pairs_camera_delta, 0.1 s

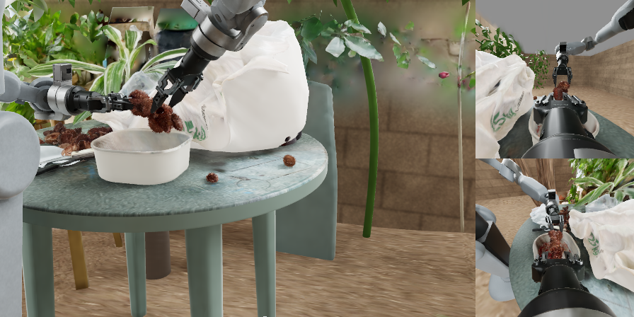R -168 -113 1069, -57 61 55, 54 -23 81, 54. L -233 -123 1122, 90 12 -42, -43 25 -87, 29. Camera 359, 0 -96 -29

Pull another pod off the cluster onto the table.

R: position x=+0 y=+0 z=+0 rotation rx=-0.1 ry=+0.0 rz=+0.0 grip=-4 | L: position x=+0 y=+0 z=+0 grip=-29
